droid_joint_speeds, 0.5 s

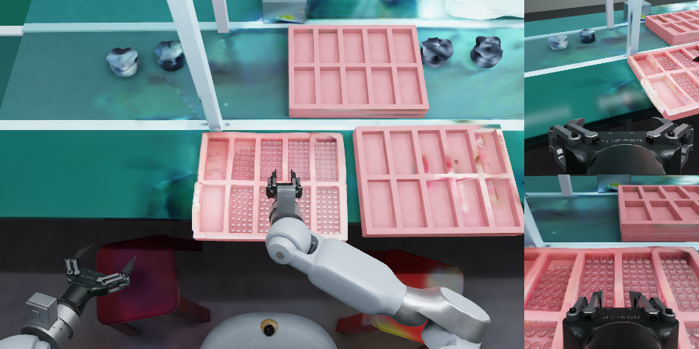R joints -40 66 -36 98 68 -17 66, 542 -40 38, 79 0 -62, 0 -100 -1, 40. L joints 129 -70 -74 -135 -27 30 30, 298 353 152, 77 -19 -60, -26 -96 -3, 102. Camera 157 -12 1016, 36 3 -93, 2 -100 -3

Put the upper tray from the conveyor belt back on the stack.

[-0.01, 0.01, 0.08, 0.09, 0.03, -0.11, 0.07, 0.61, 0.00, 0.00, 0.00, 0.00, 0.00, 0.00, 0.00, 0.00]
